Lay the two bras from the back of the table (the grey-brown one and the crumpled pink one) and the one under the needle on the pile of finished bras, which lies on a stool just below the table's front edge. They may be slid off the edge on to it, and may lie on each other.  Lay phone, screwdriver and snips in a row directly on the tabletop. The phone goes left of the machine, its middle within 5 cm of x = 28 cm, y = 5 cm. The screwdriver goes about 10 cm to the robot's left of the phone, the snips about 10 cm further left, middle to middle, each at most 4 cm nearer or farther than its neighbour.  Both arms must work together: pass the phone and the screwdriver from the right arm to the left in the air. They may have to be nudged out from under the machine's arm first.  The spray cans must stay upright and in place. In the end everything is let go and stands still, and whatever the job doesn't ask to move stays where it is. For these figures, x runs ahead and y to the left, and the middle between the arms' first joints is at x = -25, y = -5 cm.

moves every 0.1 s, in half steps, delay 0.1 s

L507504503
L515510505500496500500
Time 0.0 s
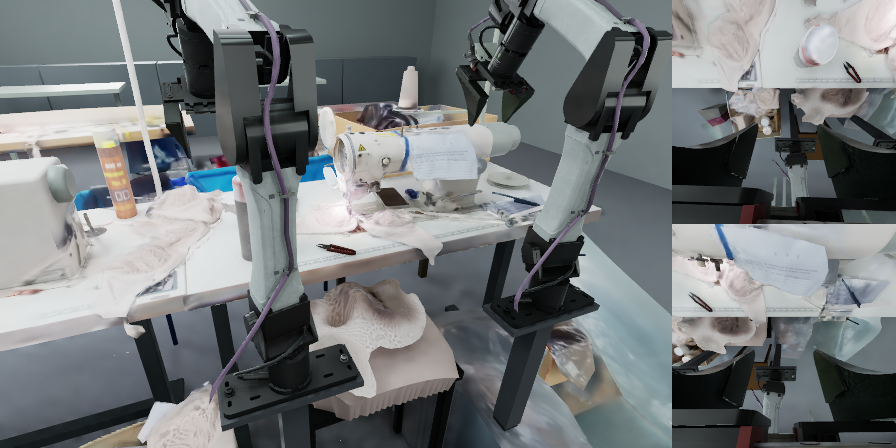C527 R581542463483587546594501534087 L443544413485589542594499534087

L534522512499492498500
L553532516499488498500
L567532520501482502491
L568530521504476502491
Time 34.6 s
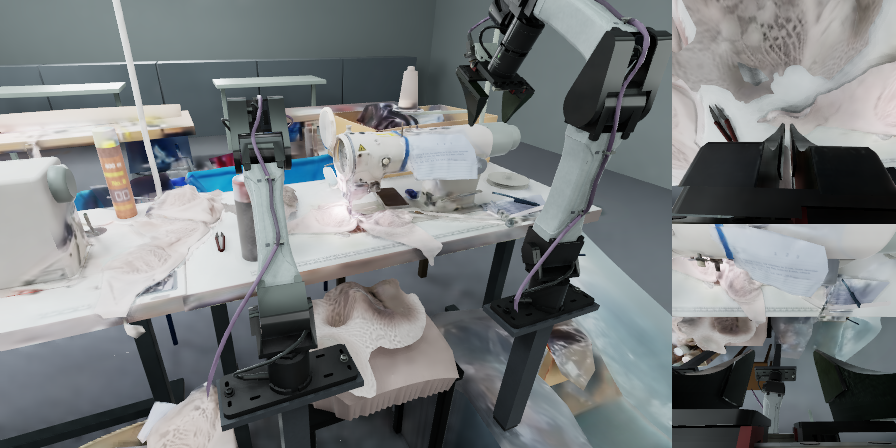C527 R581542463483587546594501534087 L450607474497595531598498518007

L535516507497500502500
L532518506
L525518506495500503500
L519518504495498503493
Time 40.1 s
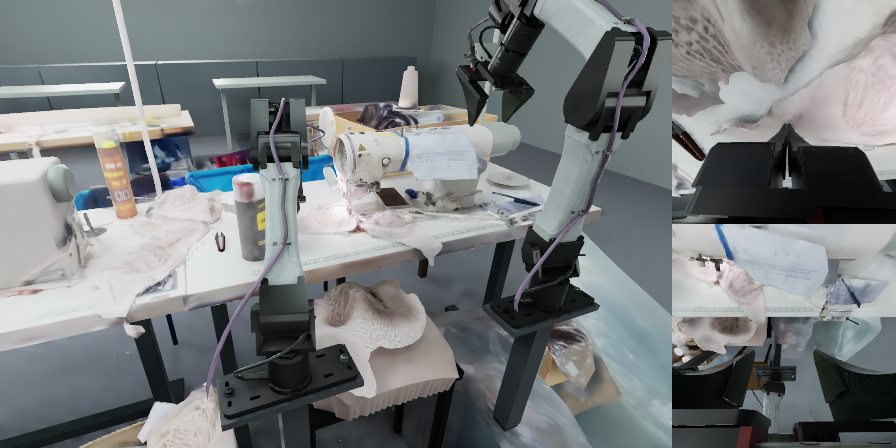C527 R581542463483587546594501534087 L466614477495595532599501513000

L553498467496490498500
L543494466498488497500
L535492466498486497500
L530494465497488495500
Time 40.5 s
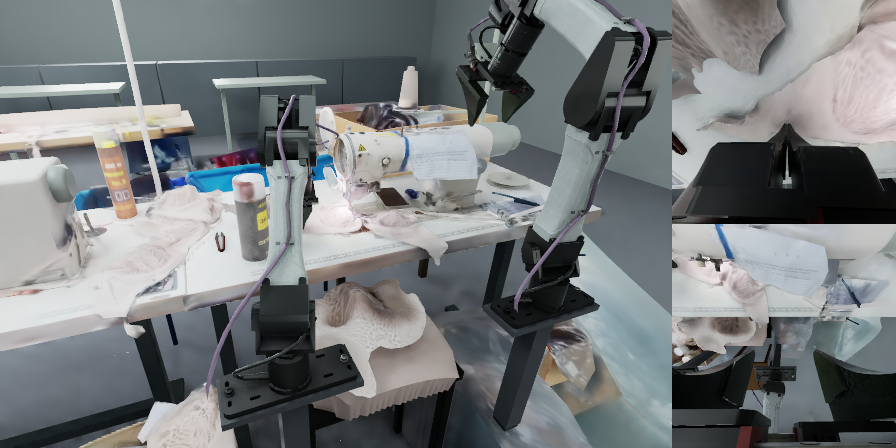C527 R581542463483587546594501534087 L473614475493595532599501516000

L528494466497490495500
L526494467498490497500
L521494470496492498500
L521494470496492498500
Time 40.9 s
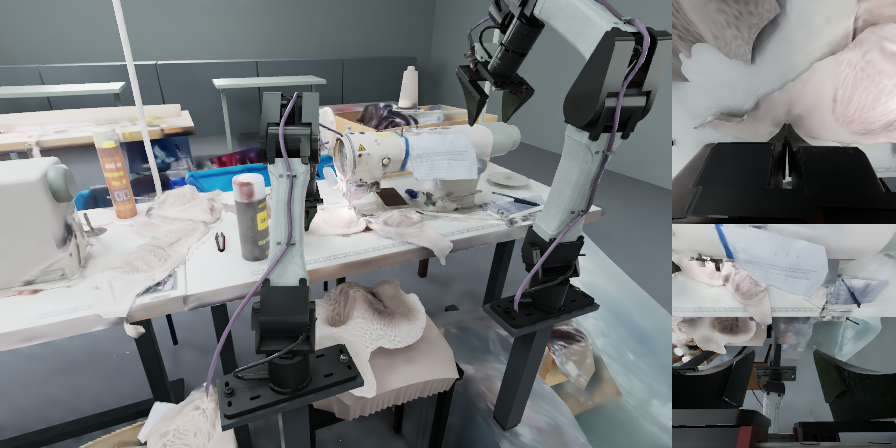C527 R581542463483587546594501534087 L476614473493594532598501520000

L520494468496492498500
L518494465495492496500
L518494468495496496500
L514494470495498496500
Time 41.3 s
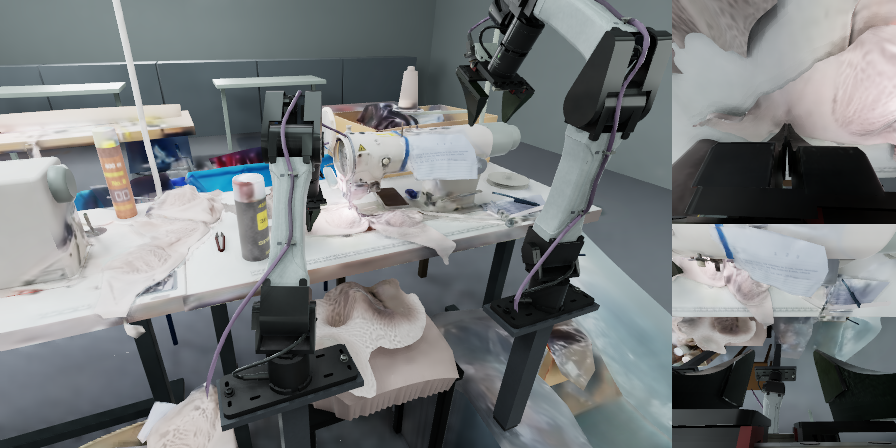C527 R581542463483587546594501534087 L478614472492594532597501524000

L511494472
L511494472
L500500500500500500500
hold
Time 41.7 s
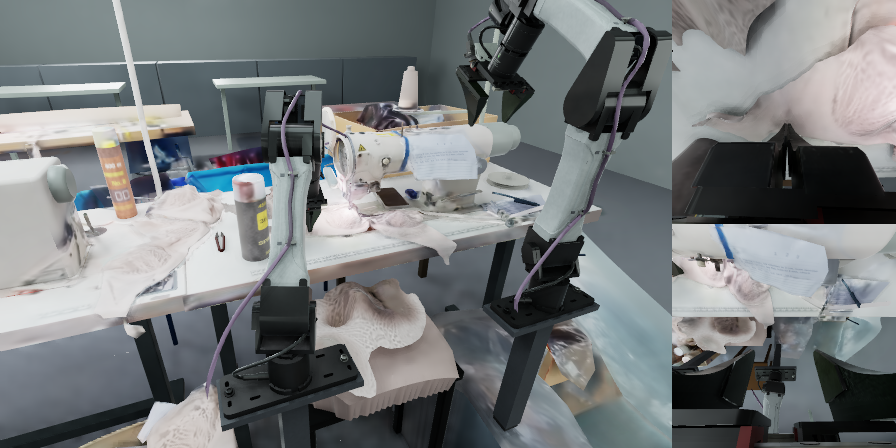C527 R581542463483587546594501534087 L478614472492594532597500525000

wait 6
L504500500501500497500
L508500497503500493500
L518502496504498483500
L529504494507498474500
L544504487510494463500
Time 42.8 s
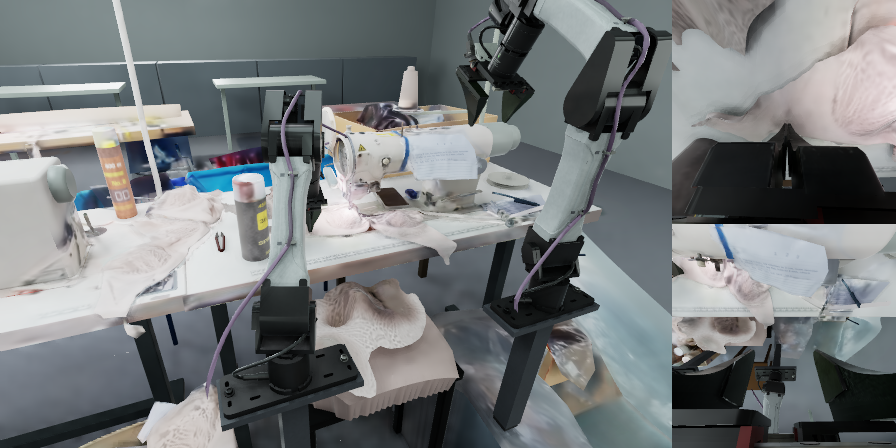C527 R581542463483587546594501534087 L478614472492594532597500525000

L551504480509492459500
L552504470508490460500
L553502464504490465500
L546502457502490473500
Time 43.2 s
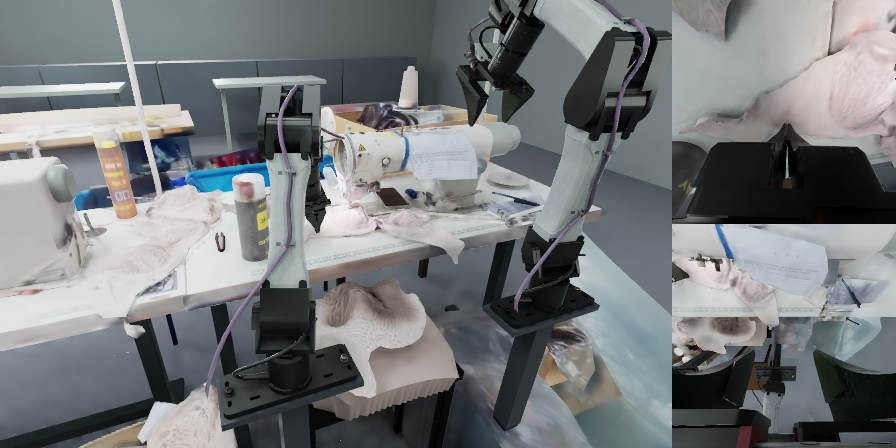C527 R581542463483587546594501534087 L483614470503593538595486527000

L542504455499488479500
L535504462497492488500
L532504464495494492500
L525504465494494494500
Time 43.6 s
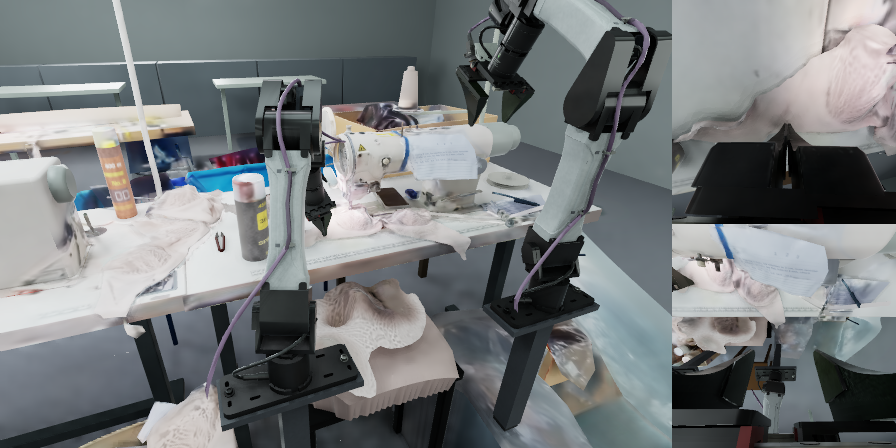C527 R581542463483587546594501534087 L488614466509591540591477533000

L521504461495494496500
L518504461494494499500
L512506466494496499500
L507506470494494501500
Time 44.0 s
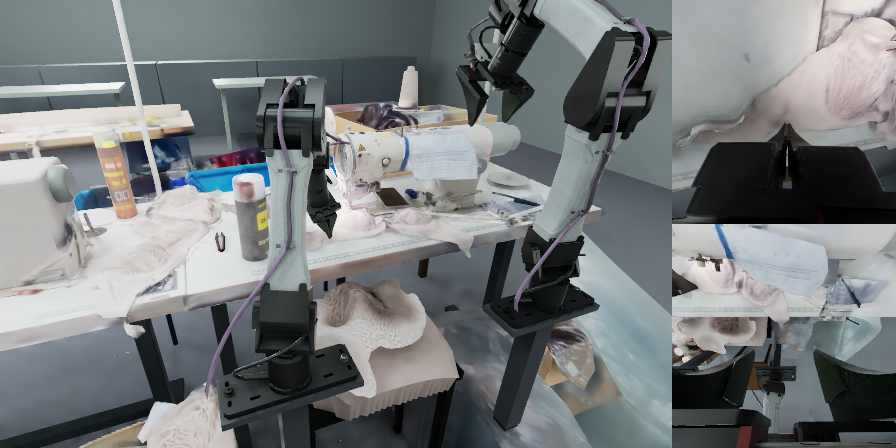C527 R581542463483587546594501534087 L491615463510591539590475535000

L504504469495494503500
L505504464493494504500
L505504466493496504500
L501506471495496503500
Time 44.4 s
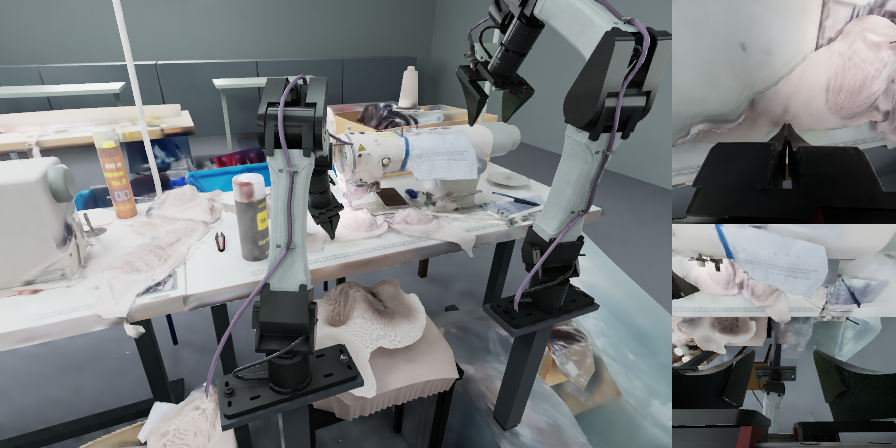C527 R581542463483587546594501534087 L493615461509592539590476537000

L497504473494496501500
L497504476494498501500
L497506476494498501500
L500500500500500500500
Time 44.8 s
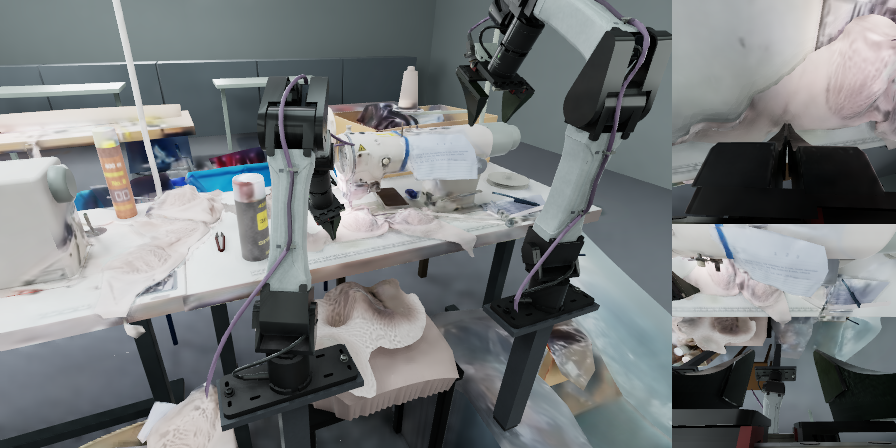C527 R581542463483587546594501534087 L493615461508592539589476538000

L500500500
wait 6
L501502494499500503500
L501502487496498505500
L505506473494496509500
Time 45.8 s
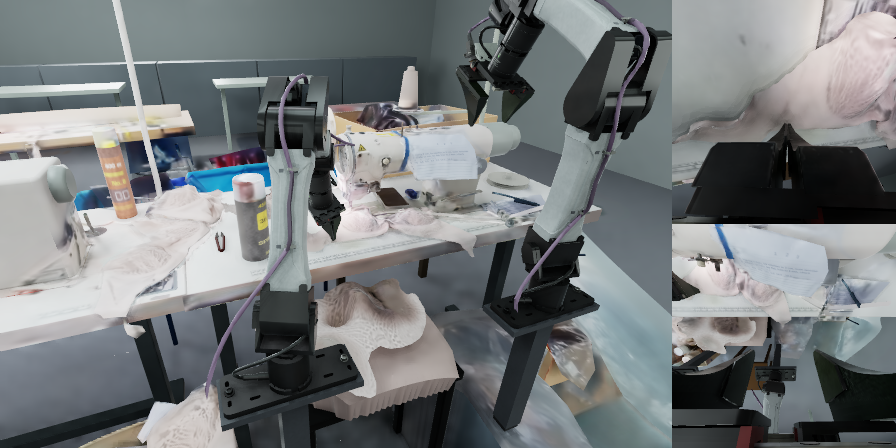C527 R581542463483587546594501534087 L493615460508592539589476538000

L505508459491494513500
L503508444489494516500
L497510438487492520500
L483504440490490522500
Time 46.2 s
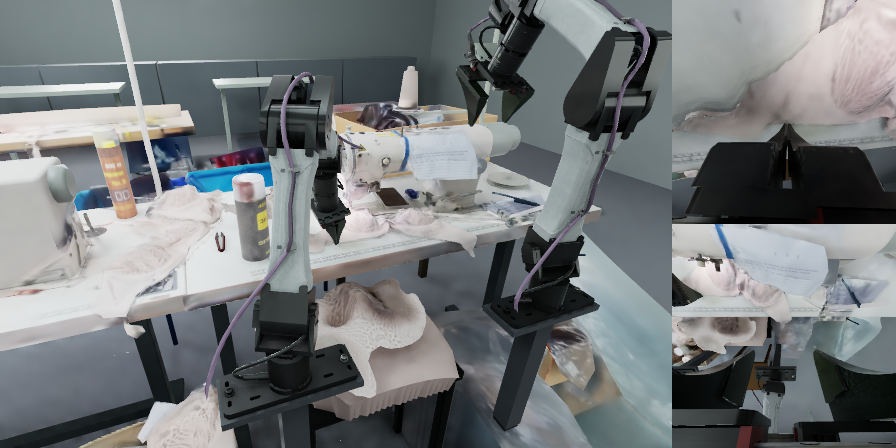C527 R581542463483587546594501534087 L496616456503593537590482539000

L472500440492488524500
L462502439492488524500
L458502444494488525500
L452502445495488527500
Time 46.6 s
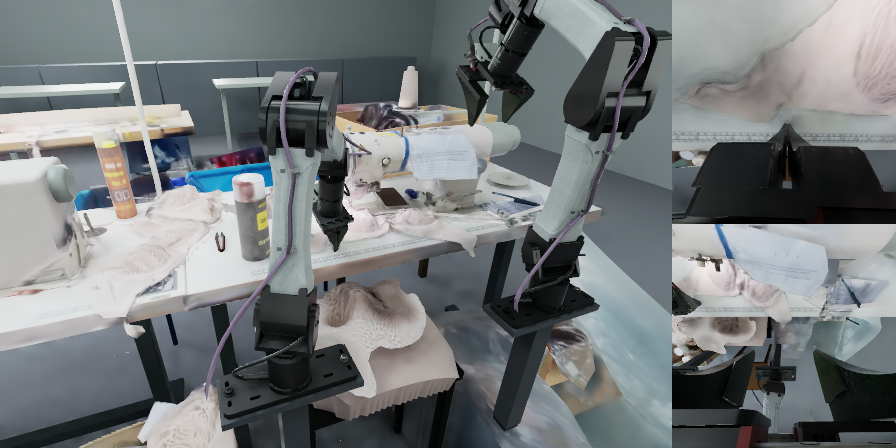C527 R581542463483587546594501534087 L494616448493594535590491542000

L448500447495490527500
L444502452497492525500
L442502456498492527500
L438500458499494529500
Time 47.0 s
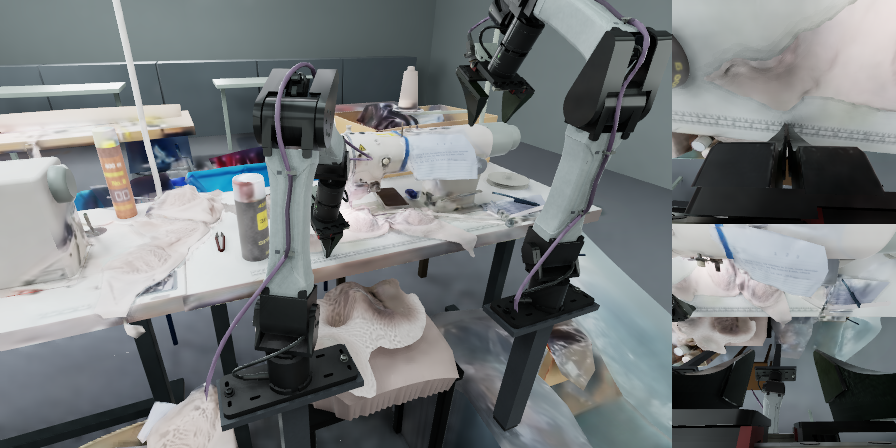C527 R581542463483587546594501534087 L489616441483593534589500545000

L438500466501496528500
L449498475499498522500
L451498479501498521500
L453502485500500519500
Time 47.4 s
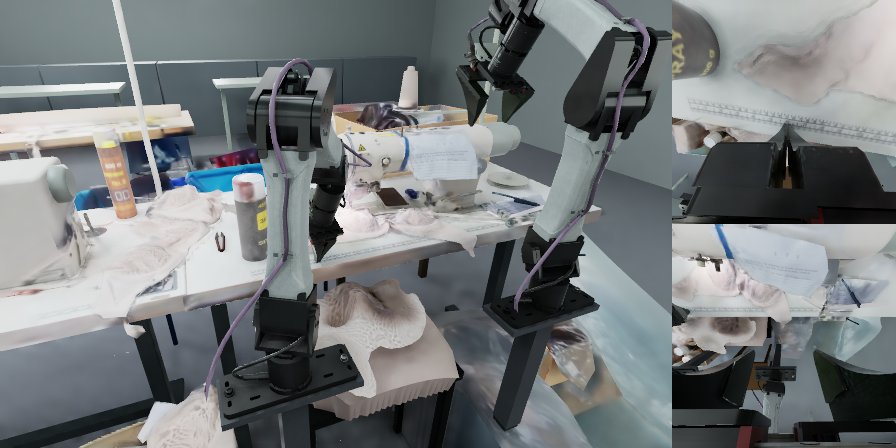C527 R581542463483587546594501534087 L484616436474590534588508546000

L451504486502500518500
L455502488501500516500
L457502487500498514500
L458498486498498515500
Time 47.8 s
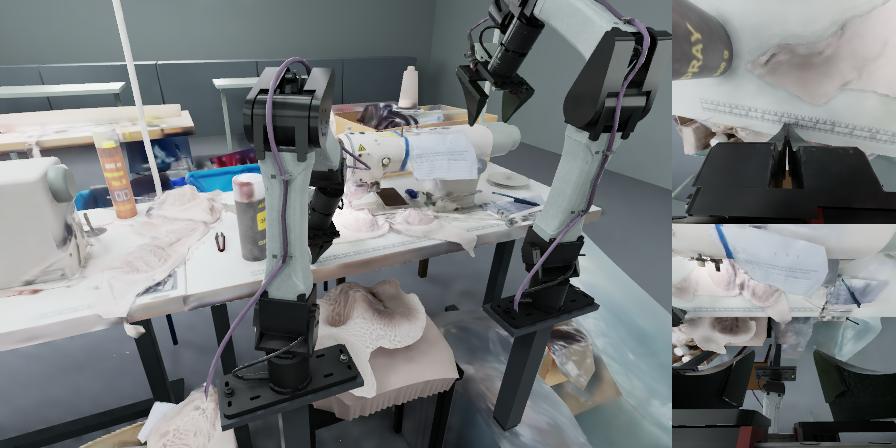C527 R581542463483587546594501534087 L481616435470589536588511546000

L460498485499498517500
L460498485501498516500
L464498487500498512500
L468500494499498510500
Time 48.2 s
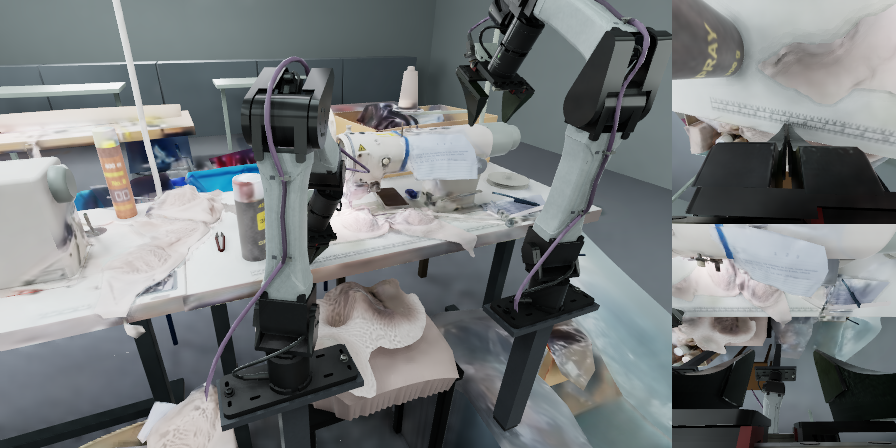C527 R581542463483587546594501534087 L479616433466587536588515545000

L472502496500498507500
L475502497500498507500
L500500500500500500500
hold
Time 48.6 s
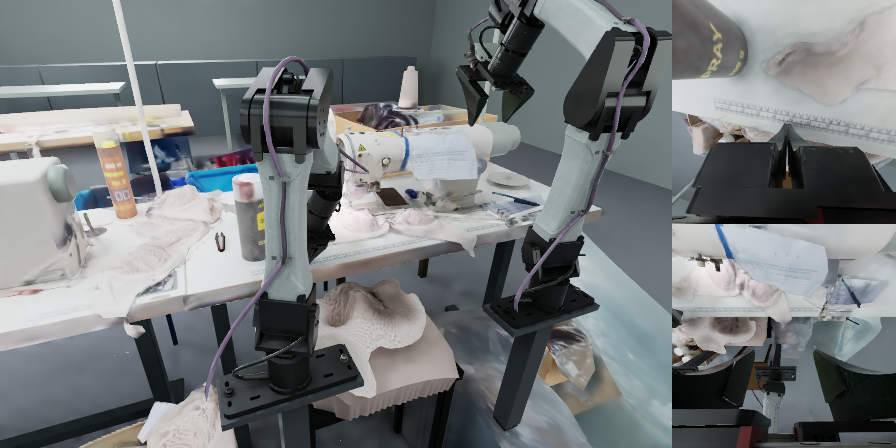C527 R581542463483587546594501534087 L478616433466587536588516545000

hold
L496500500
L496500500
L496500500
L496500500
L496500500
hold
L499490503
L500480504
L506462517501502497500
L510442531501502494500
L521444564503504482500
L529458583503508470500
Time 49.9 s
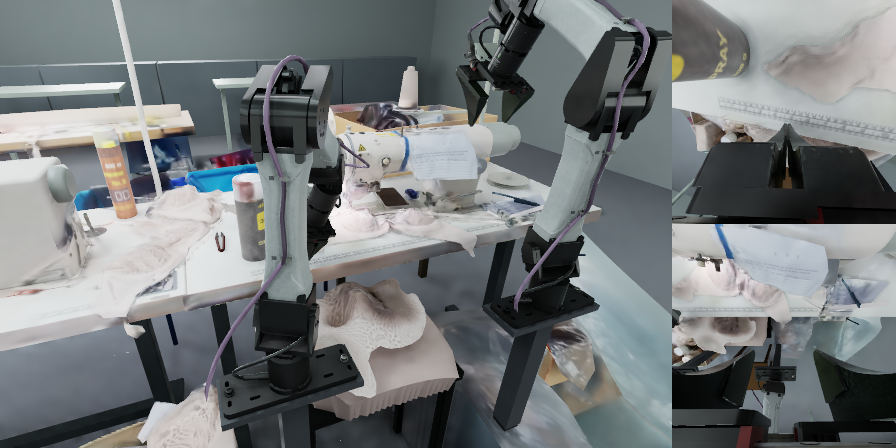C527 R581542463483587546594501534087 L478613433466587534588517544000

L525484570498508471500
L529504565491512468500
L537506567491516463500
L536498569495514465500
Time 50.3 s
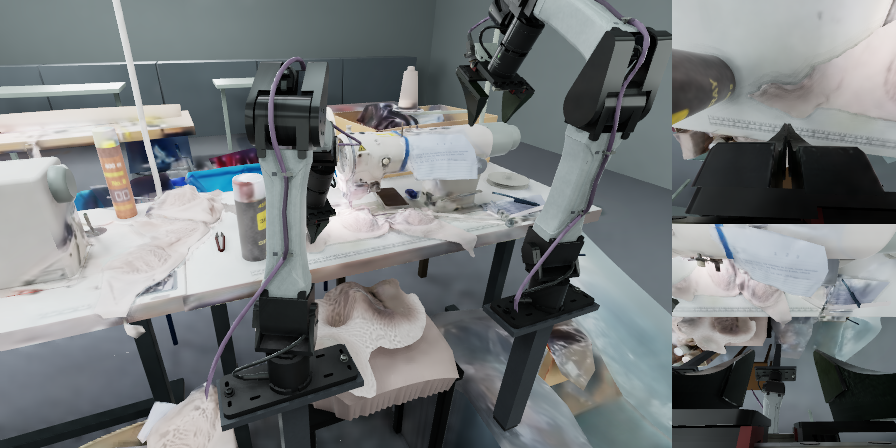C527 R581542463483587546594501534087 L481608447479591536590503544000

L532496570498514466500
L529498562498516471500
L526504557497514473500
L522504538499512479500
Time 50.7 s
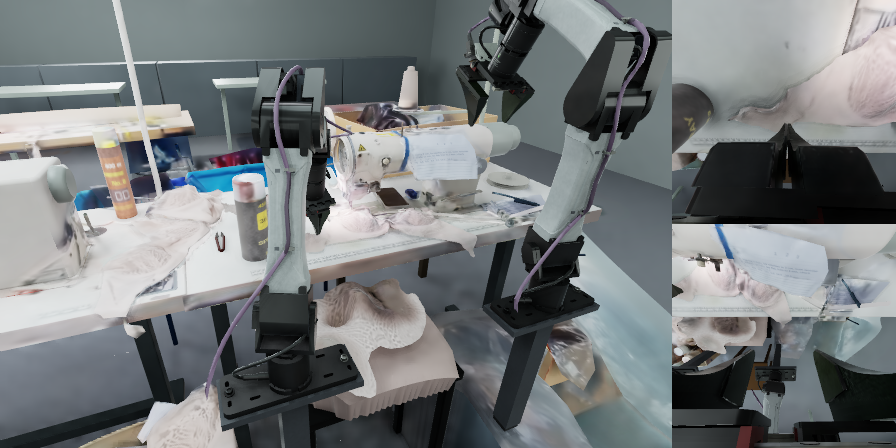C527 R581542463483587546594501534087 L484608456492593536591492541000

L517504532498512482500
L516504530499510484500
L512504535500510486500
L510504531501508487500
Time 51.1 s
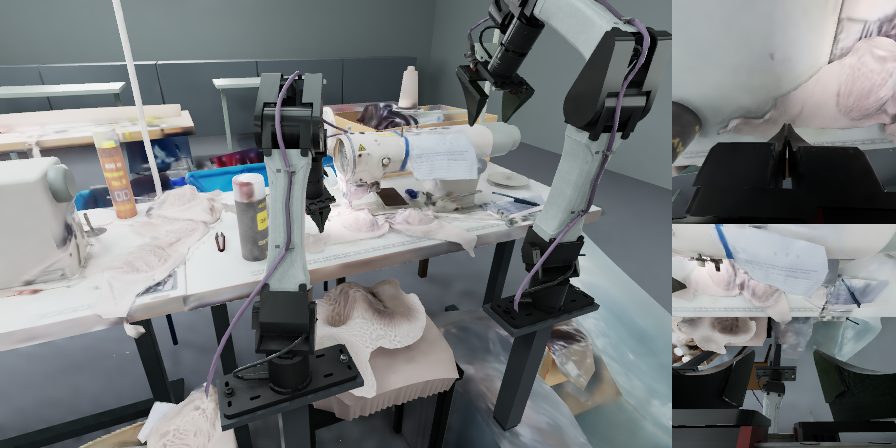C527 R581542463483587546594501534087 L486610462502594535591484538000

L509508522502508492500
L507510519502506492500
L508512516503506493500
L506516517503506493500
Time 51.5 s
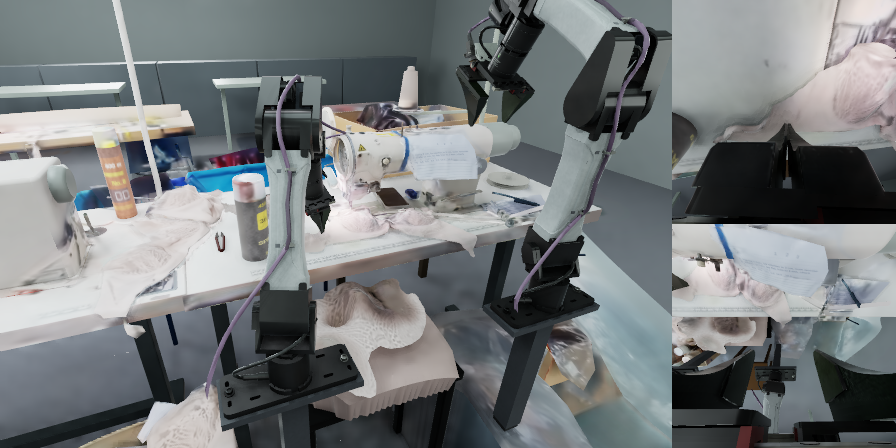C527 R581542463483587546594501534087 L486611463504594535591482537000

L504516518504506495500
L504514518504504495500
L504510518504504495500
L506508520507504496500
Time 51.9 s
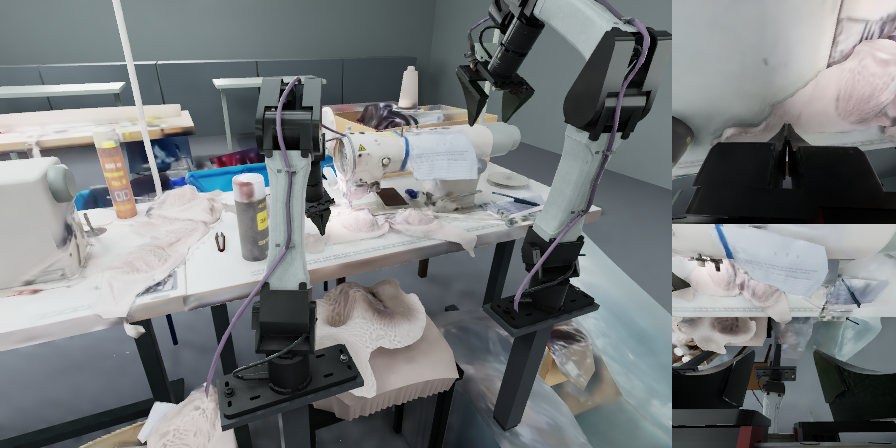C527 R581542463483587546594501534087 L486612463505594533591482536000

L504506521507504496500
L504506521507504496500
L504506518505504497500
L503506517505504497500
L502500515
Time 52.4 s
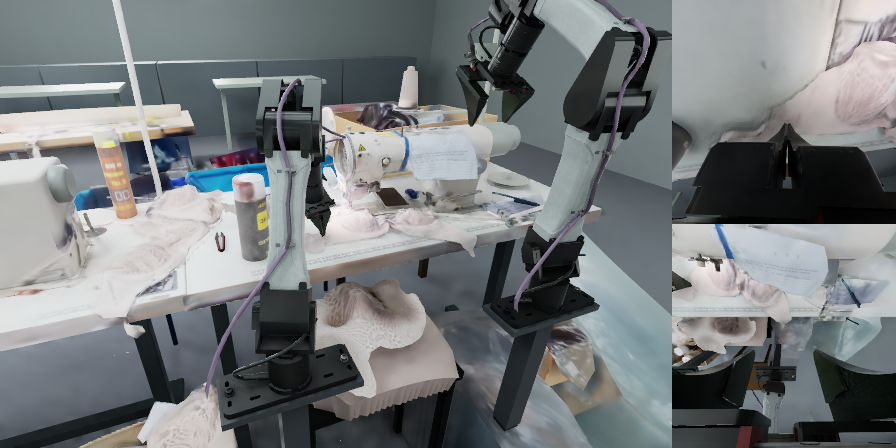C527 R581542463483587546594501534087 L487613463506594534592481536000

L501496513
L499496510
L500496507
L499496506
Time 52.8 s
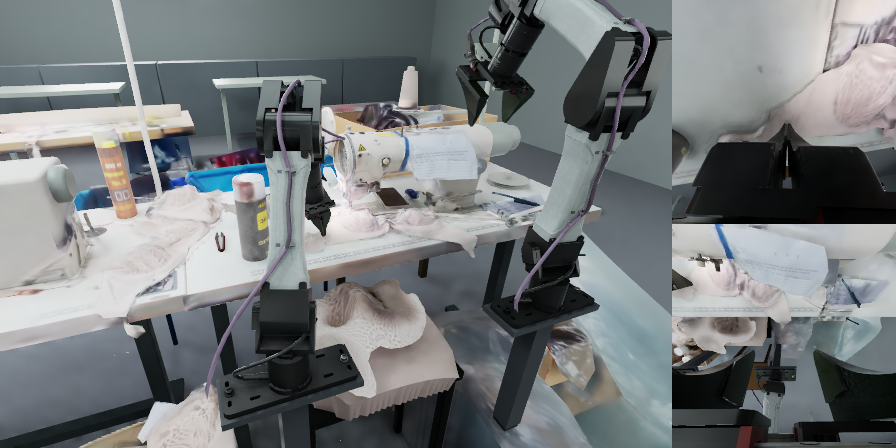C527 R581542463483587546594501534087 L487614465508593535592480534000

L499496503
hold
hold
hold
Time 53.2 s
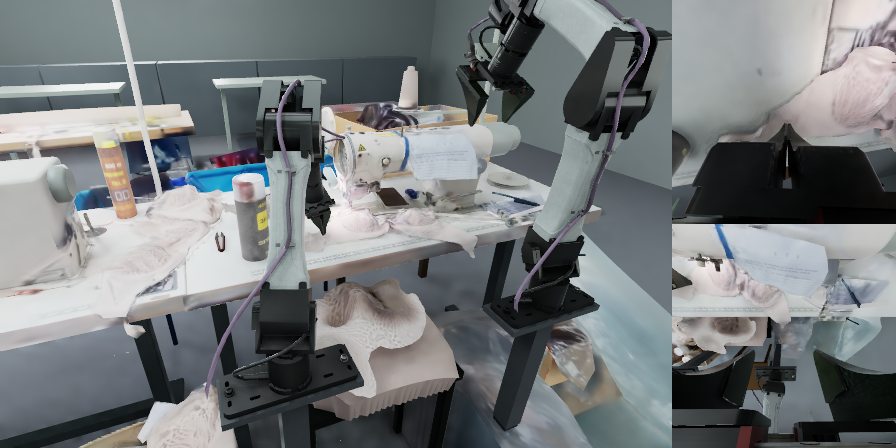C527 R581542463483587546594501534087 L487613465508593536592479534000

hold
L499502498
L500508500
L500512500
L501516502
L501514502
L500514500
L502512496
L502512492
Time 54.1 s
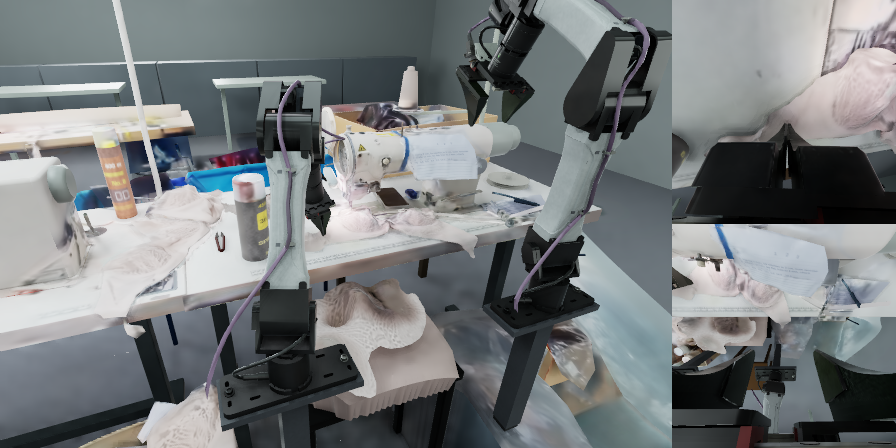C527 R581542463483587546594501534087 L487614466508593536592479534000

L503516479496500505500
L507518465495498508500
L506520449491498513500
L504518434489498516500
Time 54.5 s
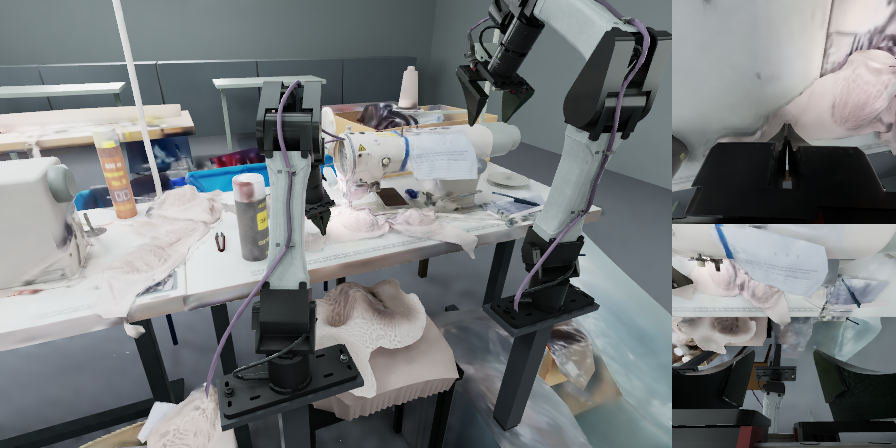C527 R581542463483587546594501534087 L487614466508592538592479533000

L499518420485498521500
L495518409481498522500
L486520402479498523500
L477522403478496525500
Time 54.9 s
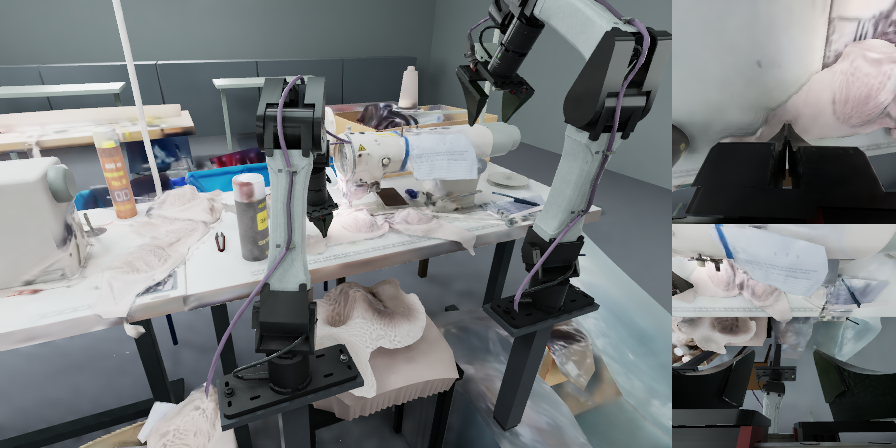C527 R581542463483587546594501534087 L488614462502592539593484532000

L468522404478498528500
L462520406479498530500
L455520405477500531500
L449520404478502533500
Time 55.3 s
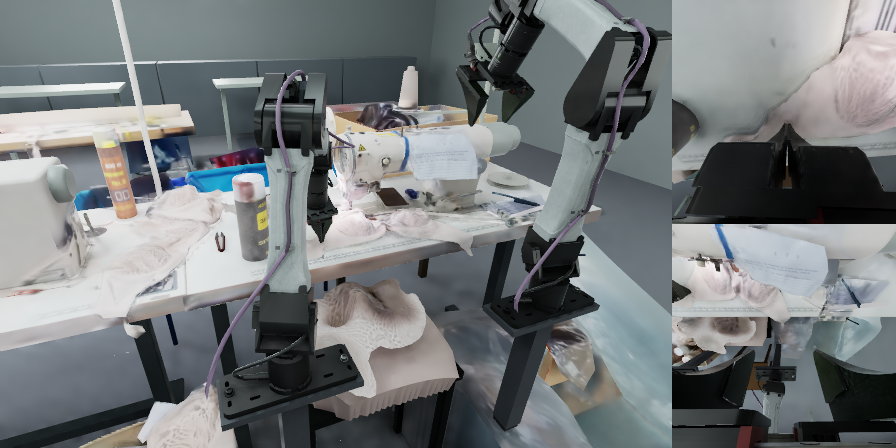C527 R581542463483587546594501534087 L485614456495592538594491534000

L445518409479504534500
L441518410479506534500
L437516414479506534500
L437516419481506533500
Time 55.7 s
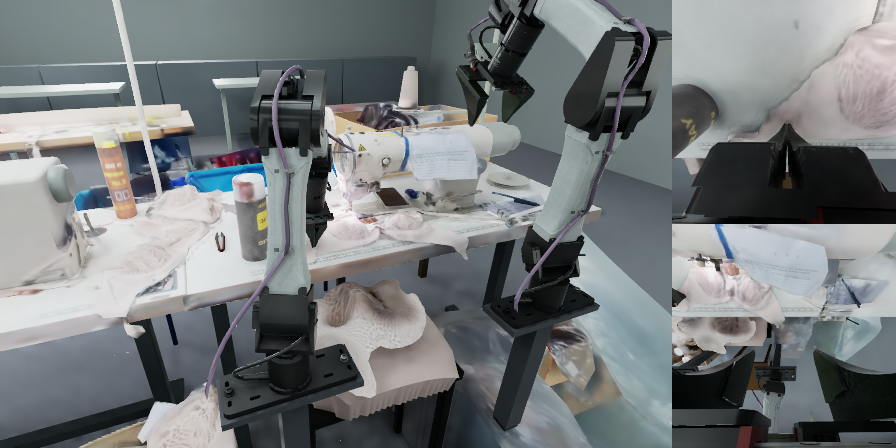C527 R581542463483587546594501534087 L481614451487592537595501531000

L445516428480504529500
L446516430481504526500
L447516434482502523500
L449516433482502523500
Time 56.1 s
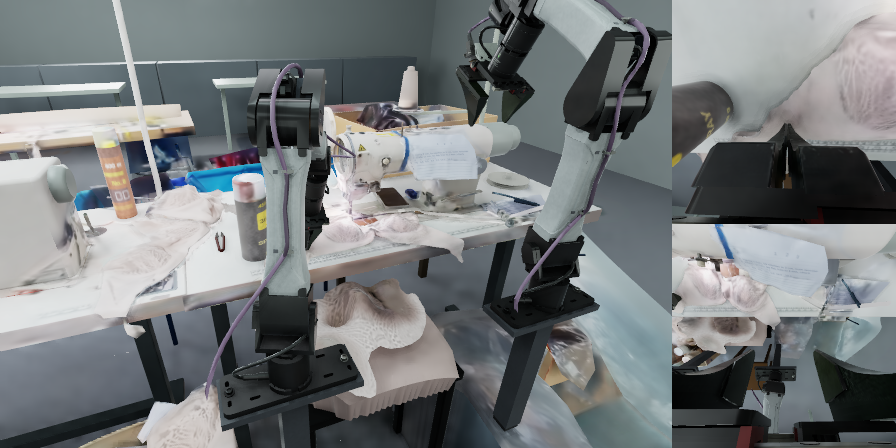C527 R581542463483587546594501534087 L477614448481591537596508528000

L450514435483500522500
L458514437482500521500
L458512437484498520500
L459512438484498520500
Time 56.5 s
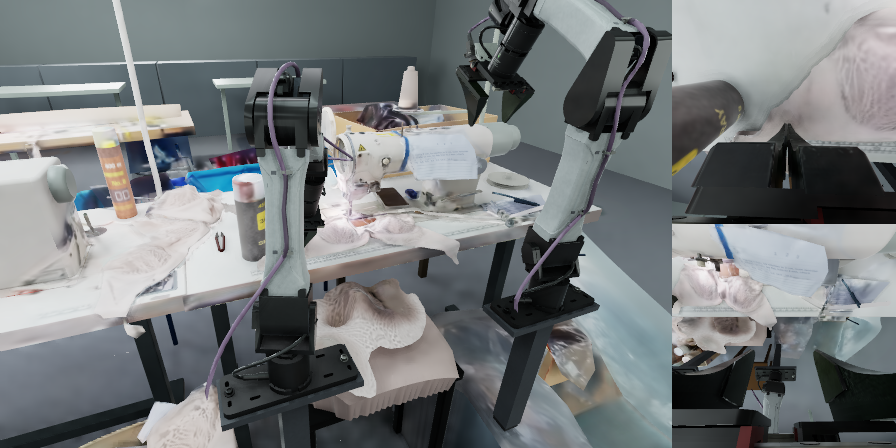C527 R581542463483587546594501534087 L474614446478590537596513526000

L456512438484498520500
L463512441485498517500
L468512445483498515500
L473512446484498512500
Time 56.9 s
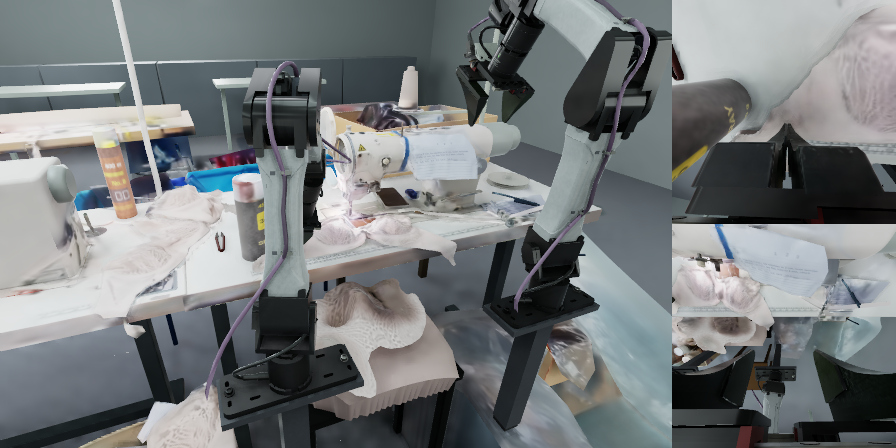C527 R581542463483587546594501534087 L471614445475590537595516525000

L476512447484498512500
L500500500500500500500
hold
hold
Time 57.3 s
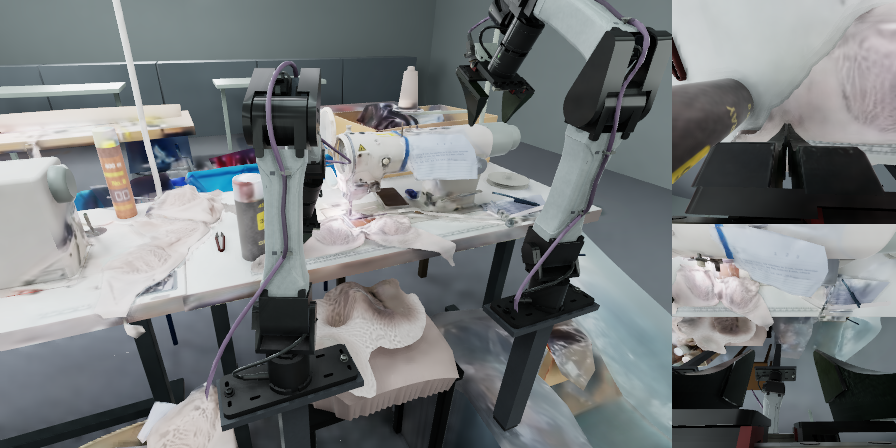C527 R581542463483587546594501534087 L471614444475589537595517524000

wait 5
L500500493498500501500
L500502488497500502500
L497502476494502506500
L497504464492502510500
L494504452491502515500
L489504441490504518500
L486506436488506519500
L484506437488506519500
L482506441490508518500
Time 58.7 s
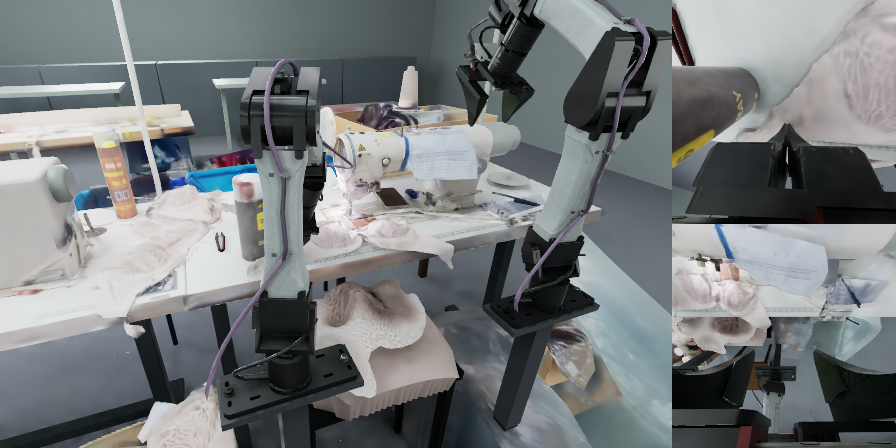C527 R581542463483587546594501534087 L469614440470588536594522524000

L479506444492508517500
L482506452492508514500
L483506458494506513500
L484506463496506512500
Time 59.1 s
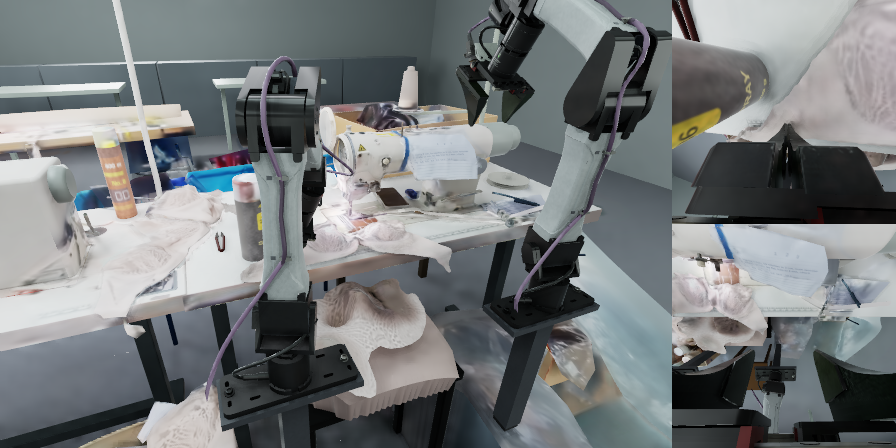C527 R581542463483587546594501534087 L467614434465587535593529521000

L484506463495504510500
L484504463495504510500
L487506468494504509500
L487506468494504509500
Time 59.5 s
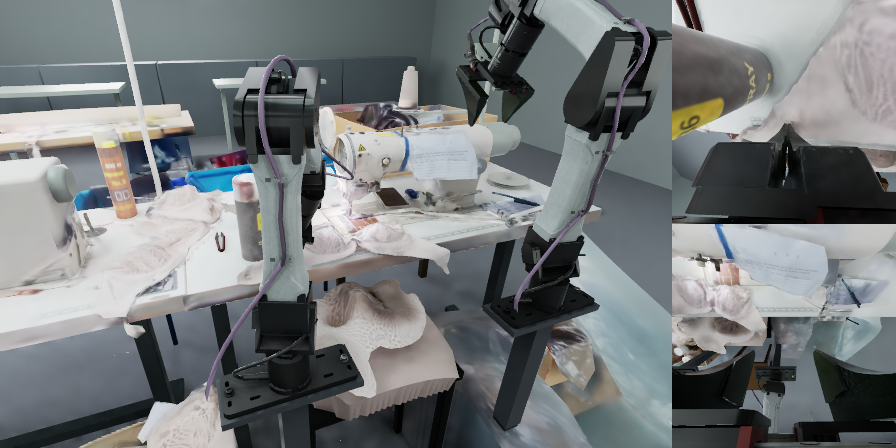C527 R581542463483587546594501534087 L465614432463586536593531519000

L487506468494504509500
L488506470495502508500
L489506471494502506500
L490506473494500506500
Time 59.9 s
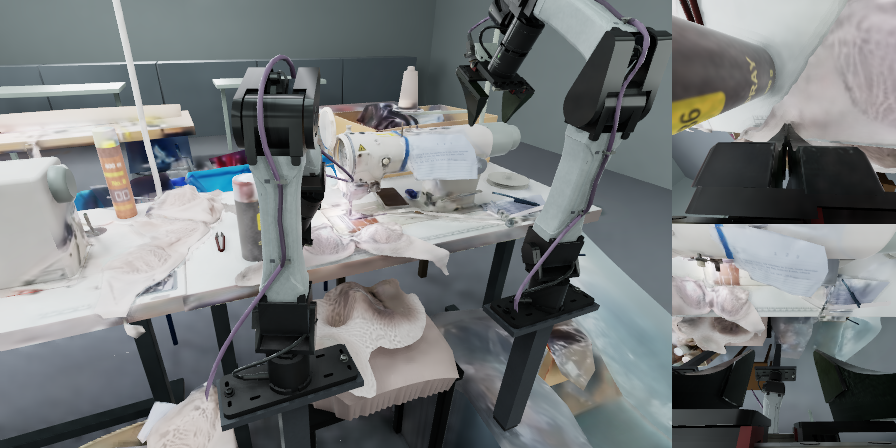C527 R581542463483587546594501534087 L465614431462585537593533517000

L491506475494500506500
L500500500500500500500
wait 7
L502490499
L503478501
L510454501502500499514
L518428505503500498505
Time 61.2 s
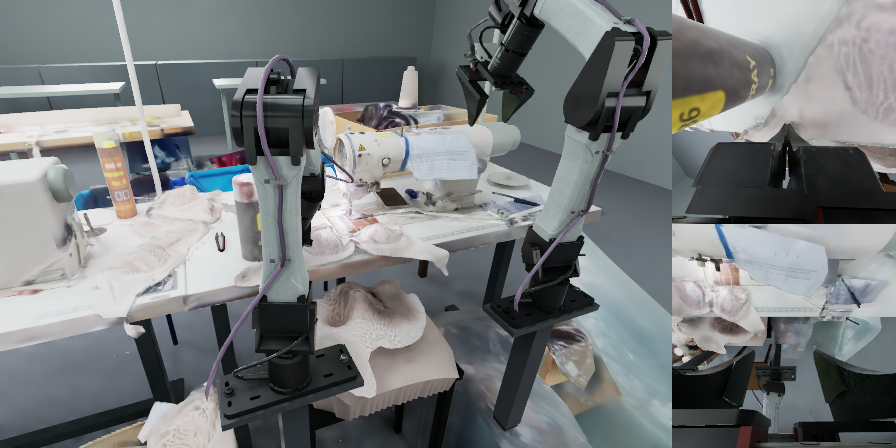C527 R581542463483587546594501534087 L464614430462585536593534517001

L541426528518504487515
L561432552530506476510
L581452565539510468526
L592464575544510461516
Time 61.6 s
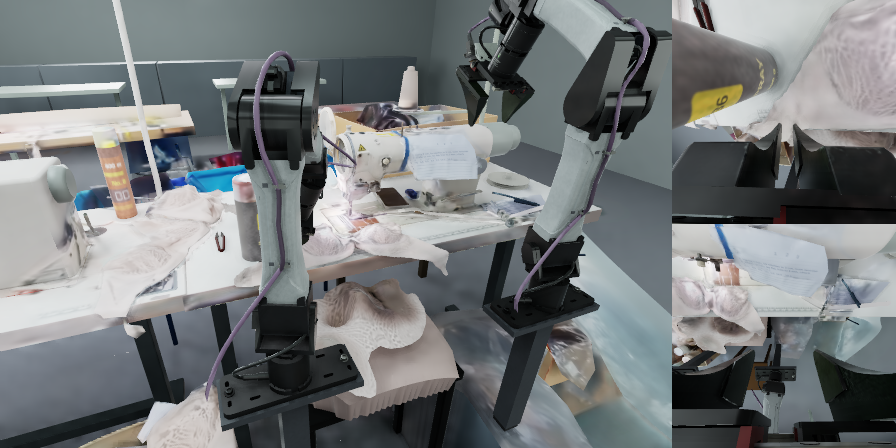C527 R581542463483587546594501534087 L466607431465586538593531517016

L574466569539508468510
L572466580542508469519
L574466588545510470519
L571468587543510471511
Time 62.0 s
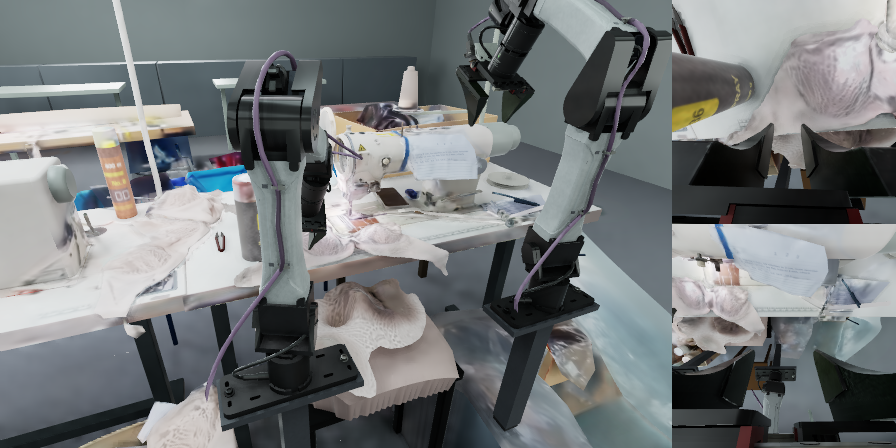C527 R581542463483587546594501534087 L476606438478584549597516516045

L569474599539514476517
L564482606537516479517
L563486616533520482510
L554474601533516484500
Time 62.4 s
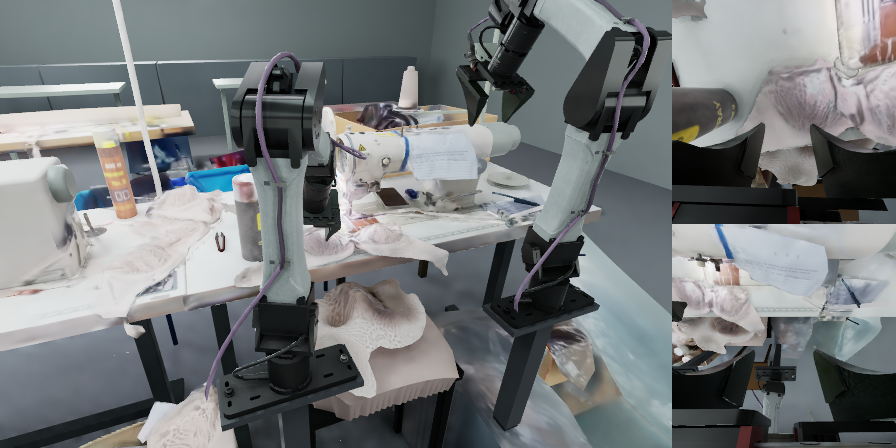C527 R581542463483587546594501534087 L482607446487580558599507513067

L551460605535516488515
L547458601532518491515
L545464602529518494509
L542468589527518495500
